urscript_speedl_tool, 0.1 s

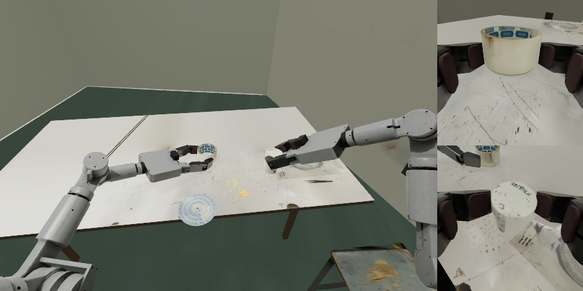R 208 552 634, -57 65 50, 67 1 74, 46. L -69 636 736, 79 26 55, 57 1 -82, 78. Base. Camera 660, 0 62 79, 100 1 0

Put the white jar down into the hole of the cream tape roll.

speedl(in_tool([0.183, -0.002, -0.146, -0.04, 0.07, 0.00]), a=5) # right
rq_move(179) # right
speedl(in_tool([0.000, 0.000, 0.000, 0.00, 0.00, 0.00]), a=5) # left
rq_move(97) # left
set_base([0.000, 0.000, 0.00])
